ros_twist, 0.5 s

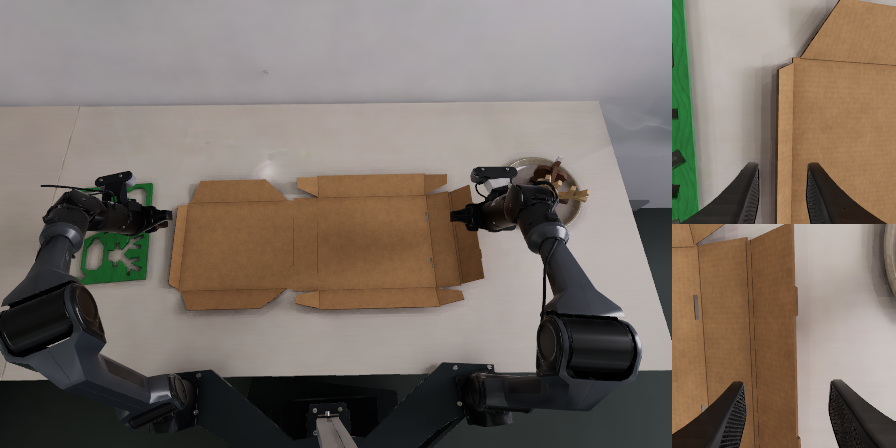R 343 -330 117, 25 0 -97, -1 -100 -1, 47. L 364 375 91, 28 -24 -93, 0 -97 26, 26. Camera 7 -11 956, 37 -1 -93, -2 -100 0

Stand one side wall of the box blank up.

right_twist: {linear: {x: 0.000, y: 0.011, z: -0.102}, angular: {x: 0.01, y: 0.00, z: 0.00}}
right_gripper: {position: 0.023}
left_twist: {linear: {x: 0.005, y: -0.023, z: -0.101}, angular: {x: -0.01, y: 0.33, z: -0.07}}
left_gripper: {position: 0.026}
